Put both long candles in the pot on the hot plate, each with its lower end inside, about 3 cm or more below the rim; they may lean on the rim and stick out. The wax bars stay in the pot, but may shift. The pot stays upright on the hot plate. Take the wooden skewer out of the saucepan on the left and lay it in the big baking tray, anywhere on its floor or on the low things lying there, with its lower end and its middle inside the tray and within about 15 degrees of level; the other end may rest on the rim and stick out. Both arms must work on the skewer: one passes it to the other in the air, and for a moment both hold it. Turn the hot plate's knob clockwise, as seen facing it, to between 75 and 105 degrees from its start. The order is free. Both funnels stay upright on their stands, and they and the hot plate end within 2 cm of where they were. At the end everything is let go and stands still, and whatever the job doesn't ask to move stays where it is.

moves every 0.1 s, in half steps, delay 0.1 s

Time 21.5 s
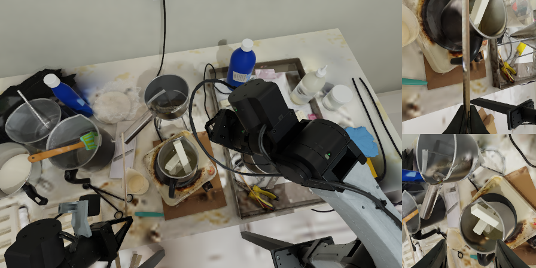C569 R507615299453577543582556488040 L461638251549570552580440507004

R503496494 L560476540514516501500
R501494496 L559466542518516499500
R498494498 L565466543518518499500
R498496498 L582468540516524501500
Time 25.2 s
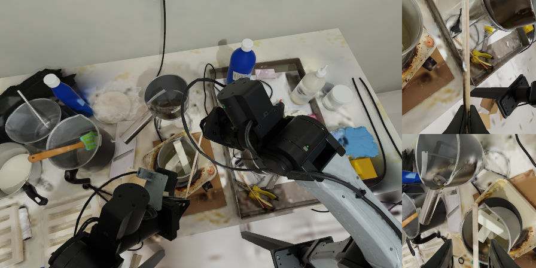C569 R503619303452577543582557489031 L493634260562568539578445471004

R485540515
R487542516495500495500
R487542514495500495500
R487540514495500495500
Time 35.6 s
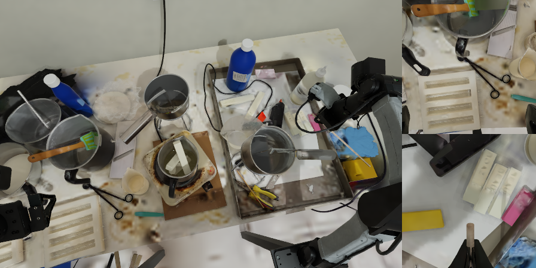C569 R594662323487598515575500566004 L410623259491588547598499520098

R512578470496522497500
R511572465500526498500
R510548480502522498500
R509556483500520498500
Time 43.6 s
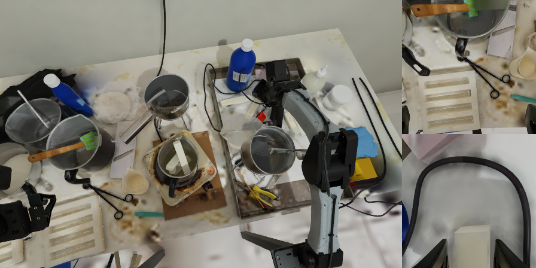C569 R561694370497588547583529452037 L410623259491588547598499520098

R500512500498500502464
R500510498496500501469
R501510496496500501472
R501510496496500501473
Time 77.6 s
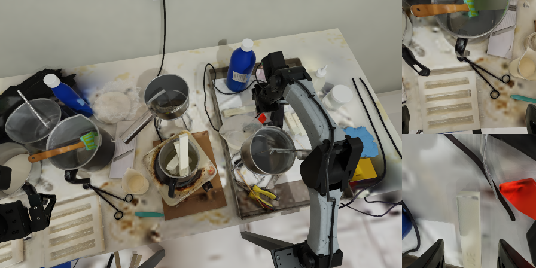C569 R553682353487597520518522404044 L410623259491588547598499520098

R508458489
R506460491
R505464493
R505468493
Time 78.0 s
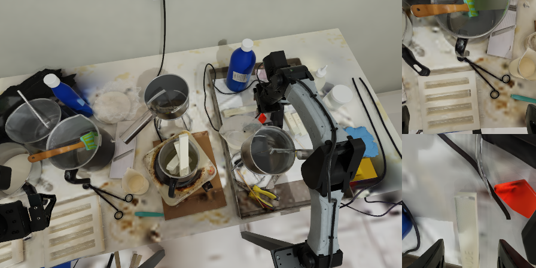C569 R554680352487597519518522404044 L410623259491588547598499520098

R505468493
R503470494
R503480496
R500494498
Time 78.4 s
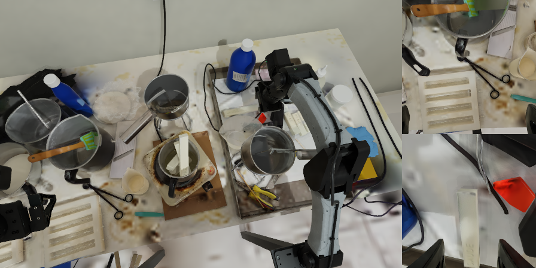C569 R554676352487597521518523404044 L410623259491588547598499520098

R500504498
R500508498
R500508500
R500506500
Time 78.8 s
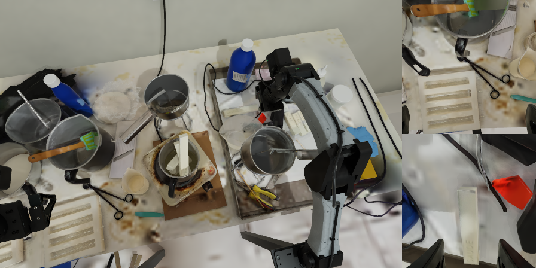C569 R555676351487597521519523404044 L410623259491588547598499520098

R500504502
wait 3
R494530509500498500500
R489554514500496500500
R489564516500494500500
R486570520502494500500
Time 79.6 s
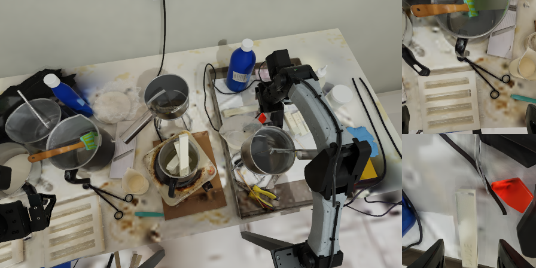C569 R555678351487597521519523405044 L410623259491588547598499520098

R484572521502494502500
R484570519500494502500
R484556517
R485552513
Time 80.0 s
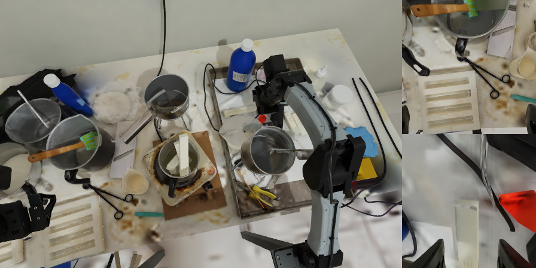C569 R554685353487597522521524405044 L410623259491588547598499520098

R486546512
R486544510
R486546508
R487542506
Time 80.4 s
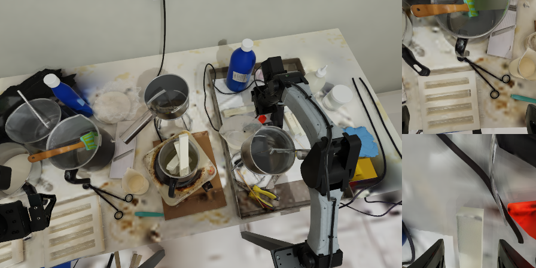C569 R554688355487597522521525405044 L410623259491588547598499520098

R487544504
R487546504
R487544502
R489542502
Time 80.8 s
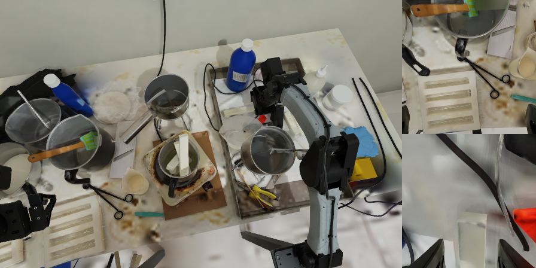C569 R554690356487596523521525406044 L410623259491588547598499520098

R490538500
R488536500
R488534498
R490534498
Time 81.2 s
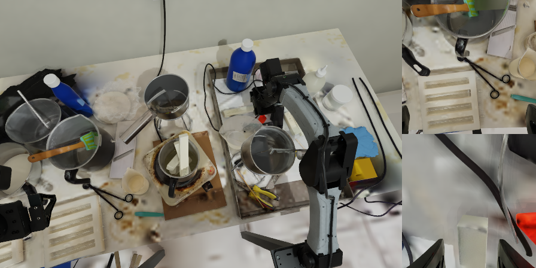C569 R553691356487596523521525406044 L410623259491588547598499520098

R490534498
R490534498
R491528496
R490516498
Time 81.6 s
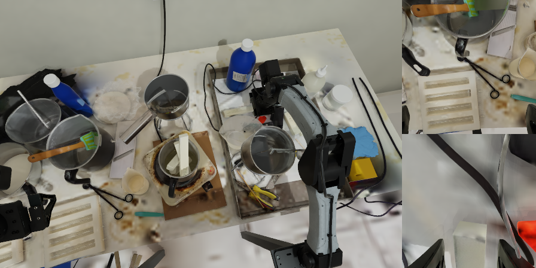C569 R553693356487597522521524405044 L410623259491588547598499520098

R490506498
R490506498
R492506499
R492506499
R494506497
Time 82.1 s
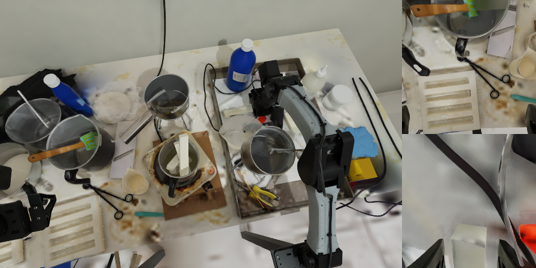C569 R553694356487597522522524405044 L410623259491588547598499520098

R496506497
R499506496
R501506496
R501506496
R501506496
R501506496
R501506496
R501506496
R501506496498500500492
R498506498498500500492
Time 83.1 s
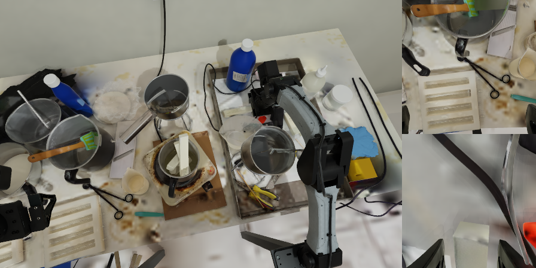C569 R552694356486597522522524406043 L410623259491588547598499520098

R500506498500500500489
R500504500500500498493
R500504500500500498490
R502504502502500498493
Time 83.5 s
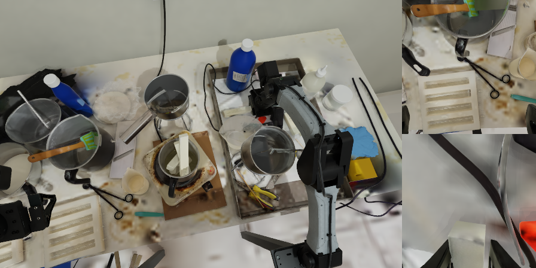C569 R552694356486597521522524405029 L410623259491588547598499520098

R502502502502500498472
R502502502502500498474
R504502503502500498475
R504502503500500498475
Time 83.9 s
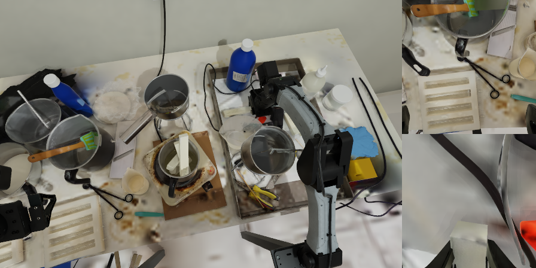C569 R552695356486597521522524405026 L410623259491588547598499520098

R504502503
R504492501
R504484499
R507466495
R507446495
R510424492
R512402492
R510406502510500500490
R507414507512500500490
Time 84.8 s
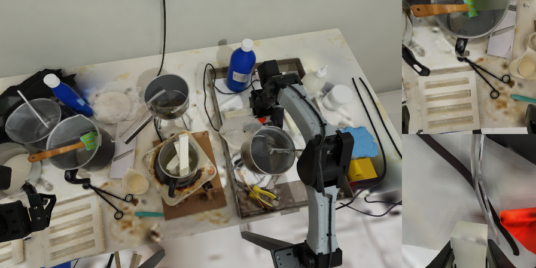C569 R553692353487598516522519404026 L410623259491588547598499520098

R506424509514500501490
R506424513516502501490
R505422517518502501490
R505422517518502501490
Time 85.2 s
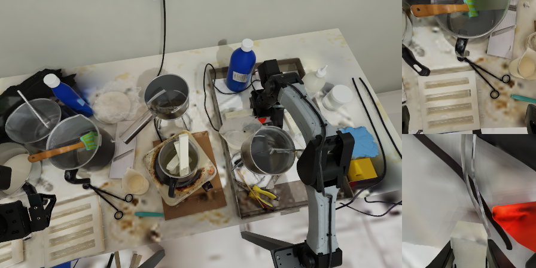C569 R553692352487598514523517404026 L410623259491588547598499520098

R505426517518502503490
R503434517516500503490
R504456513510500502490
R503484507
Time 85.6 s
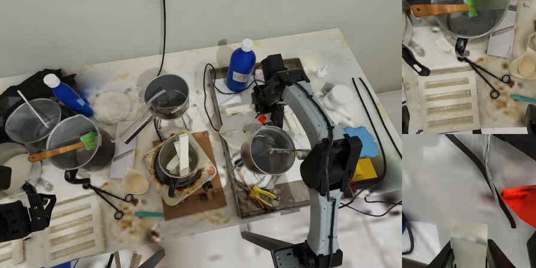C569 R553683353486597521523524405026 L410623259491588547598499520098

R502506498
R503514496
R502512498
R502512498
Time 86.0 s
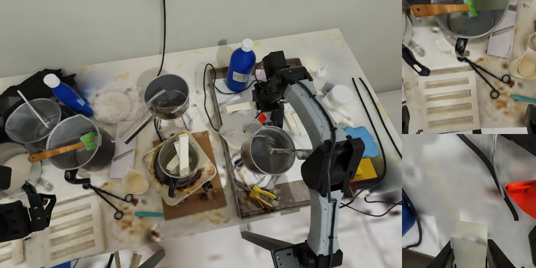C569 R552681354485597522523524406026 L410623259491588547598499520098

R502512500
R502512500
R502512500
R502510500
R502510500
R502510500
R500510500
R500510500
R500506500
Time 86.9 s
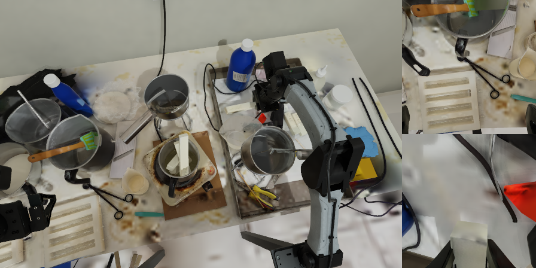C569 R553682354486597521523524406026 L410623259491588547598499520098

hold
hold
hold
R483456505513490494490
R466412508526482491490
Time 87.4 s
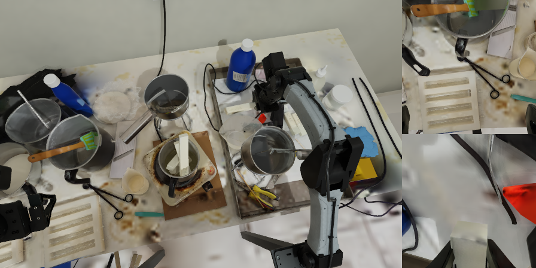C569 R553682353486597520523523406026 L410623259491588547598499520098

R454372508537474487490
R443332510548468485490
R457346510543476488490
R464348497543478486490
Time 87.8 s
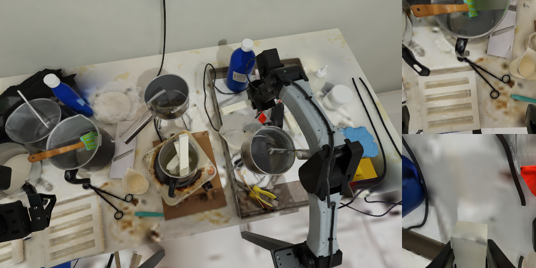C569 R546672353488595529536531412026 L410623259491588547598499520098

R465362481540478481490
R455372457541474475490
R443372438544472472490
R444386430542474473490
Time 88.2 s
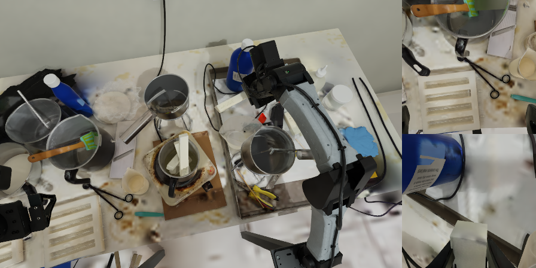C569 R538656349490590542550541424026 L410623259491588547598499520098

R452396440541480475490
R467410449539486477490
R484432468530492481490
R486434465530494483490
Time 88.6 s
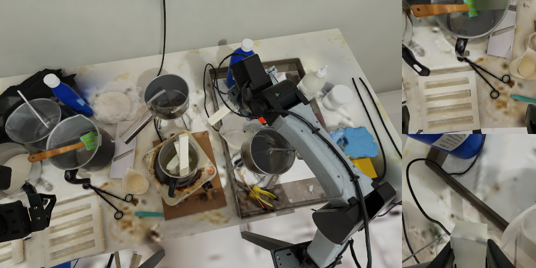C569 R528645337493584553566544439026 L410623259491588547598499520098

R480428457532492484490
R470422441532488482490
R474422454531490488490
R478420457531492488490
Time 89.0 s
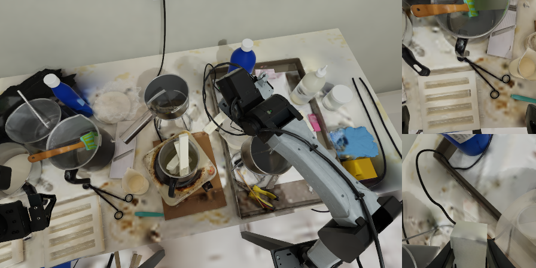C569 R522640329496580560574542448026 L410623259491588547598499520098

R482426454532492484490
R478426445532492482490
R483434452527492485490
R483430450529492485490
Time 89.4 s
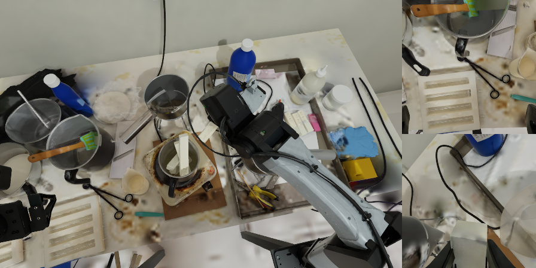C569 R515634321497574567582541459026 L410623259491588547598499520098

R485430448530494483490
R483428440532492480490
R489438453527494487490
R486438455527492485490
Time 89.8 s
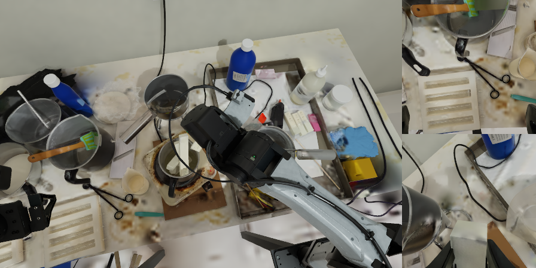C569 R508628312496567574588537470026 L410623259491588547598499520098

R482438456530492481490
R482442458530492481490
R462446452532484480490
R455450461535482476490
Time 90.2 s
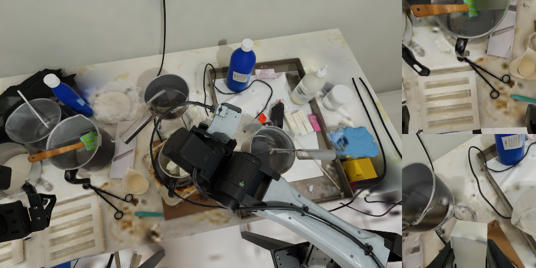C569 R502625304496561579594530482026 L410623259491588547598499520098

R466454475530488481490
R459468480530488481490
R456478486528488481490
R453484489526488481490
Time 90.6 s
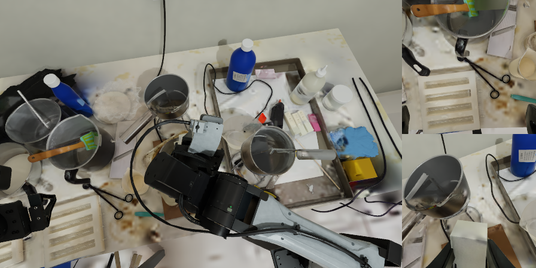C569 R494622298492553585598521496026 L410623259491588547598499520098

R460496486523490484490
R469502490521494488490
R481504492518498493490
R488496498515500497490
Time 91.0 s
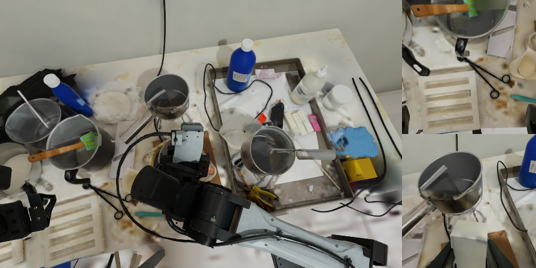C569 R488624296490548587599512505026 L410623259491588547598499520098

R494498499512502500490
R498502498512504502490
R501506496509504504490
R501504494509504504490
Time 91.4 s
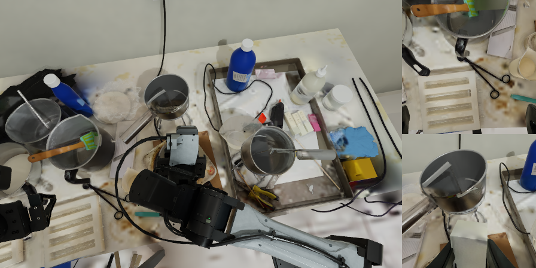C569 R486627296490546588599509507026 L410623259491588547598499520098

R501498494509504506490
R501494494509506506490
R503490496509506506490
R505486497509506508490
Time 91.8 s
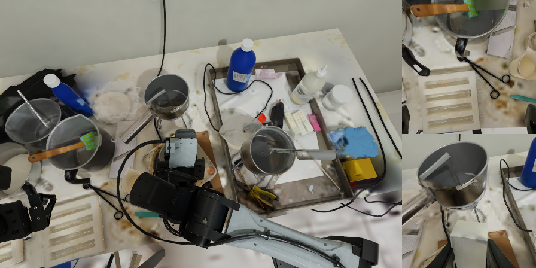C569 R486629295490546588599508507026 L410623259491588547598499520098

R505486497509506508490
R505486497509506506490
R505484497509506506490
R505484497509506508490
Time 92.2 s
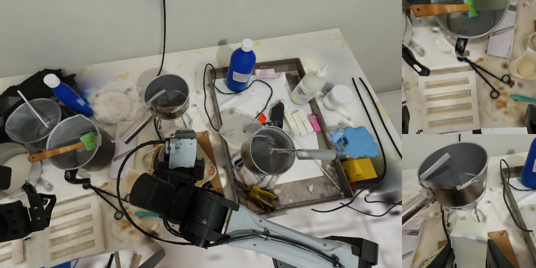C569 R486630295490545589599508507026 L410623259491588547598499520098

R505486497507504507490
R506486499505504507490
R506484501503502507490
R504482499
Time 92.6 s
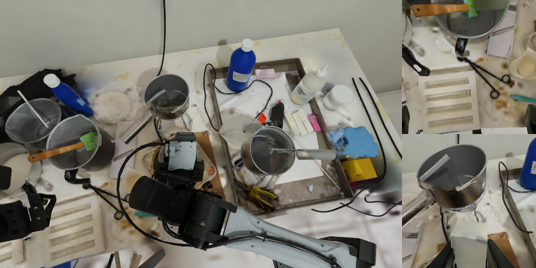C569 R486630295491543590599509505026 L410623259491588547598499520098

R504486499
R504488499
R502494498
hold
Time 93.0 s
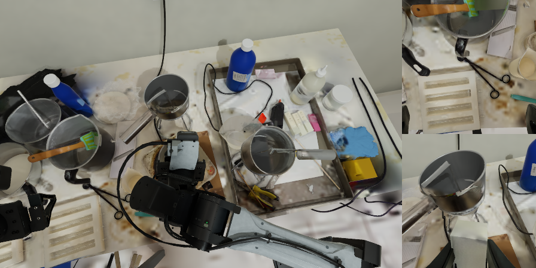C569 R486628295490542590599511505026 L410623259491588547598499520098

R500504500
R500504500
R500504500
R500504500
R500504500
R500504500
R500504500
R500504500
R500504500
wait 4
R498508500
R498514498
R496516497
R496514497
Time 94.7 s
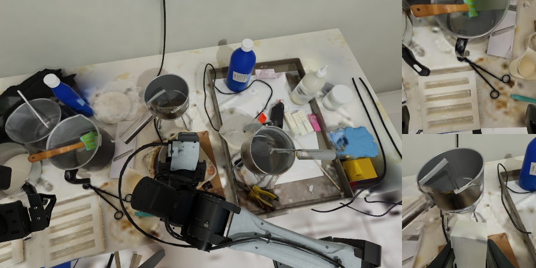C569 R487629295491543590599510505026 L410623259491588547598499520098

R493510497
R493508497
R493506497
R491508494503500507490
